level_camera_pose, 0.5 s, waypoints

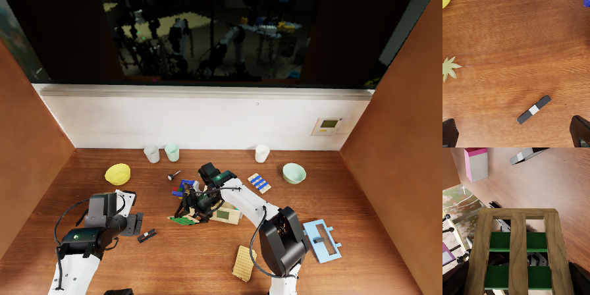R -114 703 309, -73 60 -32, 64 77 0, 66. L -301 678 298, -4 81 59, 99 10 -7, 79. Camera 886, 2 73 69, 100 -3 0
R471676327427560468564577500066 L425669325496581559599510493079

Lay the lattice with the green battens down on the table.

R475682322426563479552575541059 L420671325498587549600500503079
